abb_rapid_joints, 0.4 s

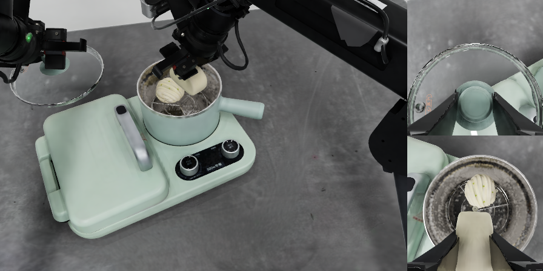R joints 35 120 127 -69 -3 -1, 419 -20 199, 33 25 -91, 58 -82 -1, 25. L joints -14 100 97 -46 1 0, 461 195 225, 61 -14 -78, -23 -97 0, 30. Camera -41 33 620, 60 -11 -79, -18 -98 0
T_ROB_R: MoveAbsJ [34.5,119.7,126.5,-68.9,-2.5,-0.5], vmax, fine, tool0;
T_ROB_R: g_MoveTo 25.2;
T_ROB_L: MoveAbsJ [-13.6,100.1,97.0,-46.4,1.1,-0.2], vmax, fine, tool0;
T_ROB_L: g_MoveTo 30.4;

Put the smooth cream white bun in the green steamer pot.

T_ROB_R: MoveAbsJ [33.9,121.8,129.2,-69.7,-1.7,0.5], vmax, fine, tool0;
T_ROB_R: g_MoveTo 0.0;
T_ROB_L: g_MoveTo 0.0;
